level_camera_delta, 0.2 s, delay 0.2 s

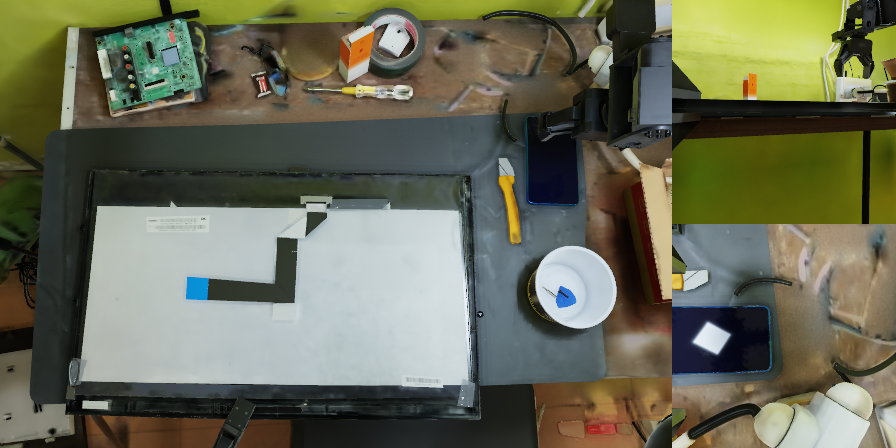R 350 762 313, 2 99 15, 100 -1 -6, 92. L -116 856 -62, 44 1 90, 0 100 -1, 10. Camera 867, 2 97 23, 100 -2 0

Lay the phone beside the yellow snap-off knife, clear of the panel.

R500500500500500500501 L506500498500501499490
